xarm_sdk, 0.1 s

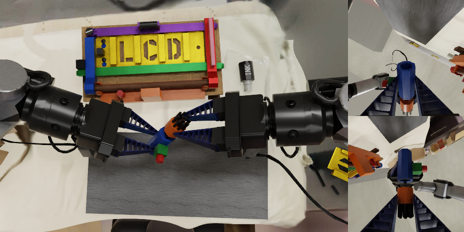R 337 -24 192, -7 93 -35, -88 10 46, 30. L 311 23 131, -29 -91 -31, 87 -12 -47, 32. Camera 304 1 749, 10 -3 -100, 0 -100 3
right.set_servo_cartesian([337.4, -23.9, 191.9, 127.3, 54.9, -143.7])
right.set_gripper_position(245)
left.set_servo_cartesian([311.5, 22.7, 131.0, -123.1, 55.6, 133.9])
left.set_gripper_position(264)

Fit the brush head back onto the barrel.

right.set_servo_cartesian([335.3, -21.1, 187.3, 127.4, 54.8, -143.6])
right.set_gripper_position(0)
left.set_servo_cartesian([311.5, 22.6, 131.0, -123.1, 55.6, 133.9])
left.set_gripper_position(0)
